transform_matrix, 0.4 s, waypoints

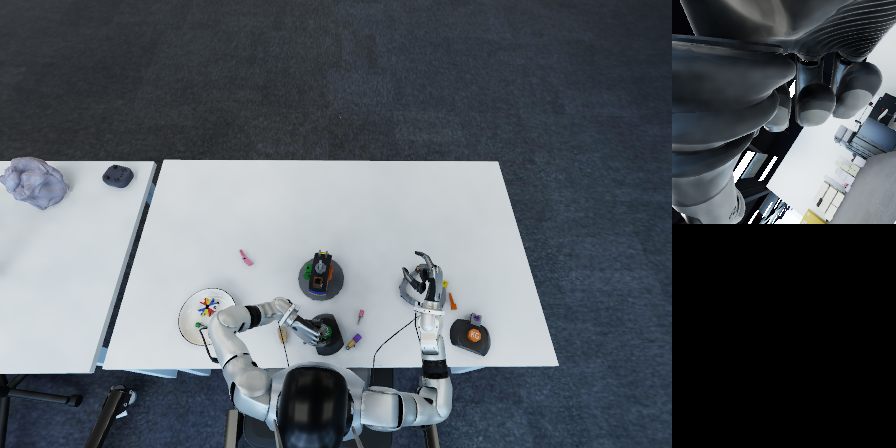R 352 -217 274, 50 84 19, 66 -52 54, 46, tips -38 66 132, -36 125 131, -32 75 77, -47 78 73, -57 81 60. L 200 1 57, 31 -64 -70, -84 -53 12, 43, tips 11 70 134, 9 126 131, 14 81 76, 29 84 75, 42 84 66. Camera -6 -28 1121, 48 2 -88, 8 -100 2
right matrix: -0.557 0.664 0.499 0.352 0.141 -0.517 0.844 -0.217 0.818 0.541 0.195 0.274; gripper: 0.046; thumb: -0.038 0.066 0.132; index: -0.036 0.125 0.131; middle: -0.032 0.075 0.077; ring: -0.047 0.078 0.073; little: -0.057 0.081 0.060
left matrix: 0.454 -0.837 0.306 0.200 -0.552 -0.534 -0.640 0.001 0.699 0.122 -0.704 0.057; gripper: 0.043; thumb: 0.011 0.070 0.134; index: 0.009 0.126 0.131; middle: 0.014 0.081 0.076; ring: 0.029 0.084 0.075; little: 0.042 0.084 0.066

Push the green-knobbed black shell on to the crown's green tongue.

right matrix: -0.557 0.664 0.499 0.352 0.138 -0.518 0.844 -0.217 0.819 0.539 0.197 0.274; gripper: 0.050; thumb: -0.038 0.067 0.132; index: -0.036 0.124 0.131
left matrix: 0.462 -0.835 0.300 0.198 -0.557 -0.536 -0.634 0.002 0.690 0.126 -0.713 0.039; gripper: 0.035
